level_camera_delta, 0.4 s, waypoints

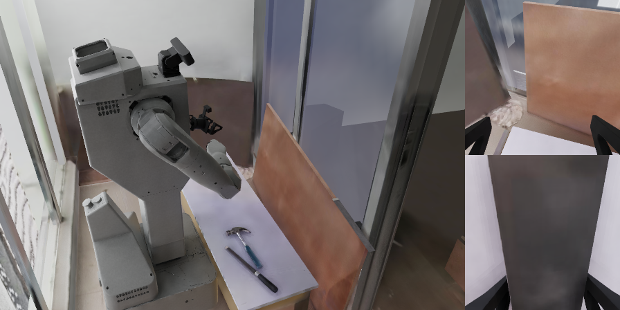R -96 1384 1819, -1 98 18, -4 -18 98, 62. L -92 1170 2005, 76 36 54, 57 0 -82, 89. Camera 1402, 0 56 83, 100 0 0

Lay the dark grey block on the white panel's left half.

R504499503501500499520 L500500500500500500500
